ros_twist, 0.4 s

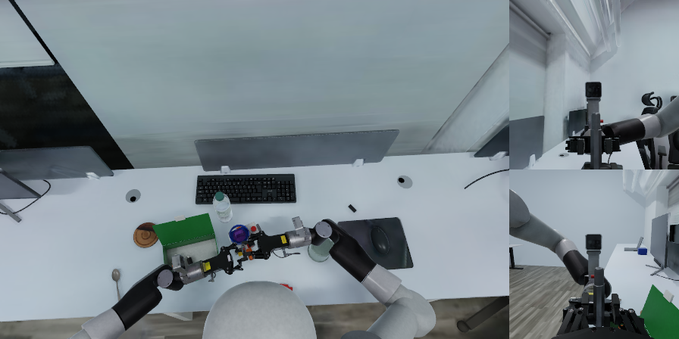R 327 26 282, -19 96 22, 98 20 -2, 28. L 315 47 251, 22 -94 27, -98 -21 4, 25. Camera 55 -5 1252, 50 0 -87, -4 -100 -2

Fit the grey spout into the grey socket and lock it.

right_twist: {linear: {x: 0.000, y: 0.001, z: 0.002}, angular: {x: 0.00, y: -0.01, z: 0.01}}
right_gripper: {position: 0.000}
left_twist: {linear: {x: 0.001, y: 0.000, z: 0.000}, angular: {x: 0.00, y: 0.00, z: 0.00}}
left_gripper: {position: 0.000}
